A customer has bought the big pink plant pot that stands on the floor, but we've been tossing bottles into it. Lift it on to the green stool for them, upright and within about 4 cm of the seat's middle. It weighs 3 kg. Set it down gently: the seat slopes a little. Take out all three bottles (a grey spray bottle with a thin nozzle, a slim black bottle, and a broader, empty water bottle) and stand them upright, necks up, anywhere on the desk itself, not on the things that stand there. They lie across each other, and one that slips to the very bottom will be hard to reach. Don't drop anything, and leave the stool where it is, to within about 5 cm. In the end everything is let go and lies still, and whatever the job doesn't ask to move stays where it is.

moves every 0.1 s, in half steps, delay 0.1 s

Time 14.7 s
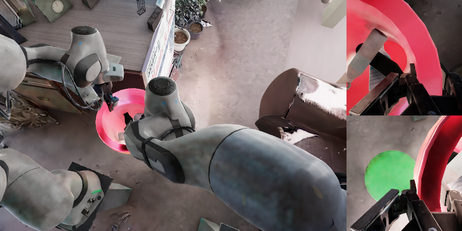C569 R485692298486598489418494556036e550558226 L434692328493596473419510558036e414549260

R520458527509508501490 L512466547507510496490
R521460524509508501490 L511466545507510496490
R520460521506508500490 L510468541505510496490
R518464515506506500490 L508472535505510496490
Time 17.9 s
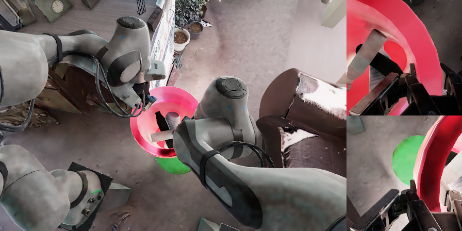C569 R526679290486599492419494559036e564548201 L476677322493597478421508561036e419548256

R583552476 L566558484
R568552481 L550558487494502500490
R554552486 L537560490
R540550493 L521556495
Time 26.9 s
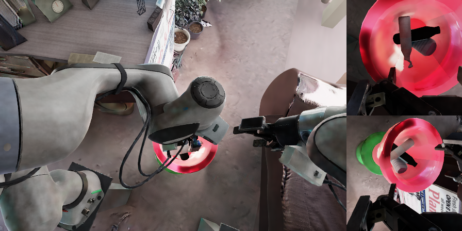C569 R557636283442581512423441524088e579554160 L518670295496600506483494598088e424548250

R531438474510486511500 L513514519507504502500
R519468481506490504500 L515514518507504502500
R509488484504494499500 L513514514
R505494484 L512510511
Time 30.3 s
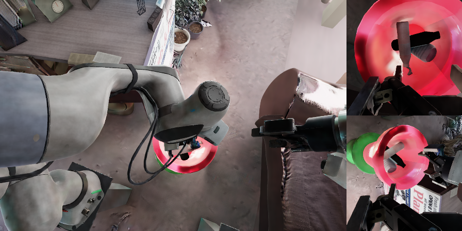C569 R561628279438578511424437516088e580557155 L516678294487599501482497598060e432551255

L535654479460488524500
L534652495469492515500
L526646502477494508500
L523628507484496501500
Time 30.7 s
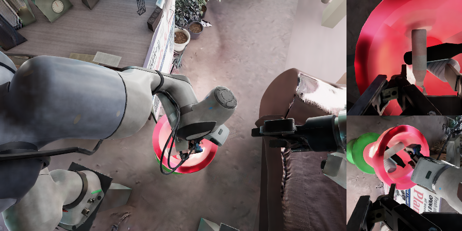C569 R561628279438578511424437516088e580557155 L517699291476596487477507597059e447558266

L518614511487496498500
L517596511490498497500
L517586511492498496500
L516560509493500498500
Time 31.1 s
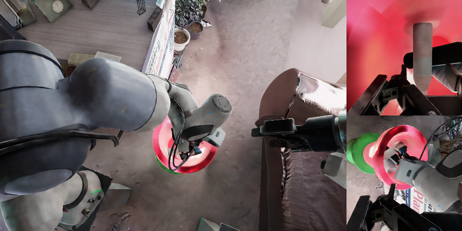C569 R561628279438578511424437516088e580557155 L518713292475596484476509596059e456564272

L514542510493500498500
L514526510495500498500
L514518510
L511516509
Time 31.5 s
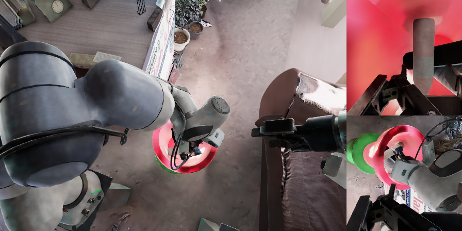C569 R561628279438578511424437517088e580557155 L518716292475596484475510596059e458567274

L510518509
L508518506
L507516502
L508512497
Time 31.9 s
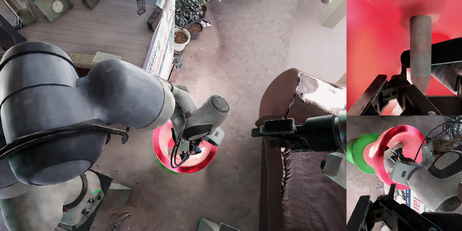C569 R561628279438578511424437517088e580557155 L519718293476596483476511596059e459568274

L505504496
L503498497
L499494498
L497494499
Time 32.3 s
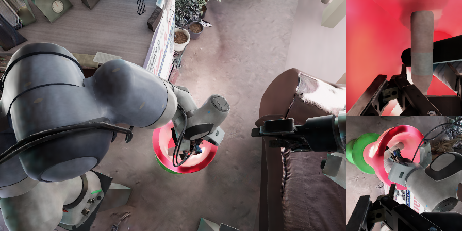C569 R561628279438578511424437517088e580557155 L520719293477595482475512596059e460569275

L497494499
L497494499
L497494499
L497494499
L497494499
L497494499
L497504497
L499514496
L498526494
L500536494
L499546492
L501552491
L502554493
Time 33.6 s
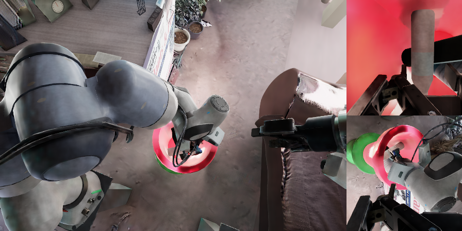C569 R561628279438578511424437517088e580557155 L520721293477595482475513596059e461570276

L504552492
L506548494
L507546496
L509536497
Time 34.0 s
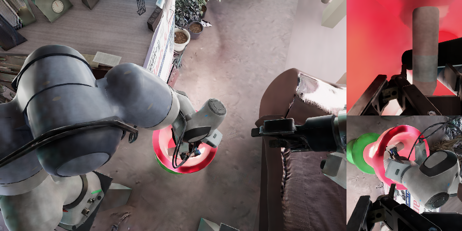C569 R561628279438578511424437517088e580557155 L519726292477595481475513596059e463572277

L510528499
L511522501503502501460
L511518501503502501460
L508518499503502501460
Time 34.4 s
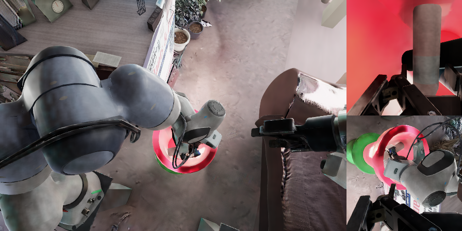C569 R561628279438578511424437517088e580557155 L519728291477595481475513596043e464573278

L506518500503502501460
L506516498503502501463
L504516499503502501464
L506496498503502501464
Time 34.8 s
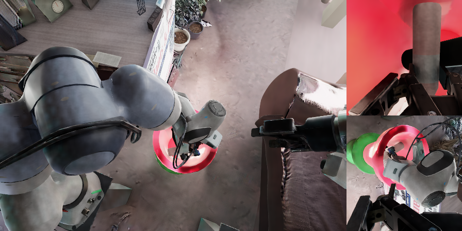C569 R561628279438578511424437517088e580557155 L520728292477595481475513596037e464573277

L507476496
L508446493
L509416490
L512368485
L513332483
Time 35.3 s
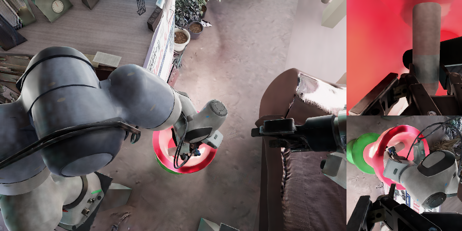C569 R561628279438578511424437517088e580557155 L520723291476595481476513596037e462570275

L511310482
L504304480
L500332481
L490364482
